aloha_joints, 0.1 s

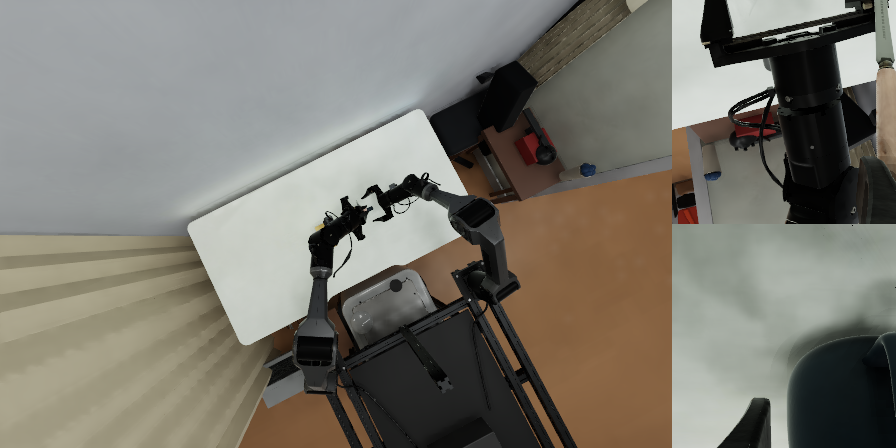R joints 6 147 -84 63 46 45, 411 -116 58, 1 65 -76, -100 2 0, 99. L joints -27 125 -95 -50 44 -79, 407 -56 257, 14 -70 -70, 97 -5 24, 12. Camera 368 68 1048, 5 -3 -100, -46 -89 0
[-0.472, 2.177, -1.662, -0.864, 0.760, -1.381, 0.12, 0.099, 2.560, -1.458, 1.095, 0.808, 0.778, 0.99]

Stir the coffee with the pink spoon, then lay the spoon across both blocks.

[-0.438, 2.220, -1.752, -0.838, 0.903, -1.500, 0.00, 0.099, 2.560, -1.458, 1.095, 0.808, 0.778, 1.00]
